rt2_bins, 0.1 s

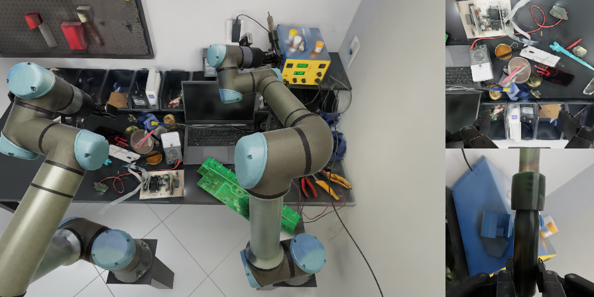R 701 -246 401, 48 -80 -36, -36 -55 75, 28. L 370 369 418, 47 1 -88, 0 100 1, 87. Camera -164 -29 1046, 55 0 -84, 1 -100 1

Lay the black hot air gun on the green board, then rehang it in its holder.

0 127 129 129 128 128 129 255 128 128 128 128 128 128 1
